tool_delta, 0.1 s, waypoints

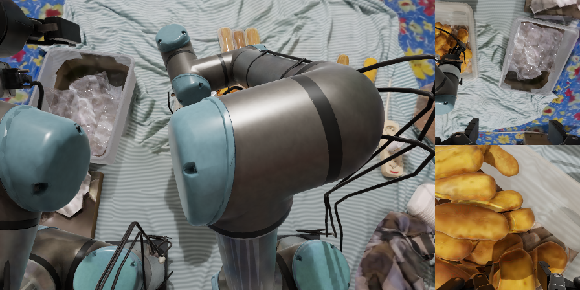R -27 858 397, 20 96 -20, -70 0 -71, 58. L -272 418 330, -3 86 50, -100 0 -6, 88. Camera 908, 2 94 34, 100 -2 0

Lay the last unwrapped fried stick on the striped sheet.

R501500505500500500501
